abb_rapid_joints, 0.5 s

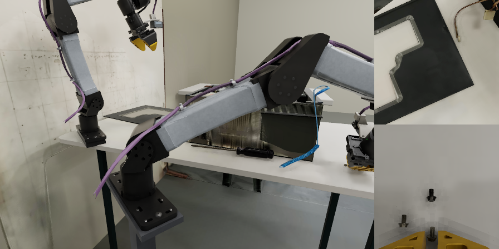R joints -30 155 136 -58 -33 -62, 529 -434 13, 44 37 -82, 59 -80 -5, 5. L joints 12 77 99 -84 6 12, 272 272 326, 47 0 -88, -2 -100 -1, 93. Camera -134 -599 289, 54 78 -30, 82 -57 0
T_ROB_R: MoveAbsJ [-30.1,155.4,136.2,-57.6,-33.0,-61.7], vmax, fine, tool0;
T_ROB_R: g_MoveTo 4.6;
T_ROB_L: MoveAbsJ [12.1,76.9,98.7,-84.3,5.8,12.0], vmax, fine, tool0;
T_ROB_L: g_MoveTo 93.0;

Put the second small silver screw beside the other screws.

T_ROB_R: MoveAbsJ [-30.0,155.9,136.3,-57.7,-33.3,-61.6], vmax, fine, tool0;
T_ROB_R: g_MoveTo 15.3;
